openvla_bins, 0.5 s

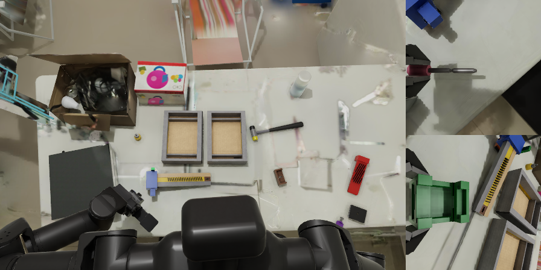R 76 312 1212, -31 -36 88, 89 -44 14, 66. L -258 268 1226, -3 29 96, -66 71 -24, 15. Camera 1308, -1 -33 -94

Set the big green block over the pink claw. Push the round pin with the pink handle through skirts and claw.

128 128 128 128 128 128 60 156 135 125 90 124 66 0
